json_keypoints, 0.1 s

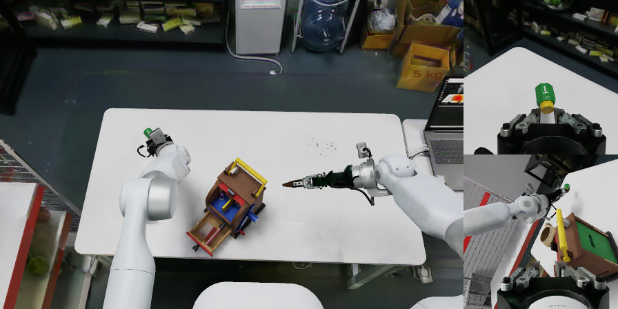R 500 -141 284, 3 92 -40, 44 -37 -82, 24. L 768 325 67, 62 41 -66, 59 -81 5, 21. Camera 48 -13 1338, 46 3 -89, 3 -100 -2
{"right": {"points": [496.3, -251.4, 332.2, 490.1, -133.1, 302.7, 509.6, -149.5, 266.3]}, "left": {"points": [692.9, 275.7, 146.6, 779.9, 308.3, 68.0, 755.6, 341.7, 65.8]}}

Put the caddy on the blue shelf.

{"right": {"points": [496.2, -251.2, 332.3, 489.9, -132.8, 303.2, 509.7, -149.4, 266.1]}, "left": {"points": [664.7, 274.6, 202.7, 737.6, 310.0, 113.7, 724.6, 325.1, 111.3]}}
